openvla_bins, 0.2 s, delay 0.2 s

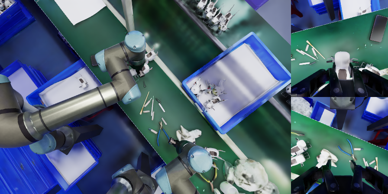R 172 248 774, -1 15 99, -88 -48 6, 59. L -44 -151 829, -2 15 99, -42 -90 13, 37. Camera 1014, 1 -15 -99

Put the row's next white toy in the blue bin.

128 128 128 128 128 128 174 113 117 131 128 127 118 1
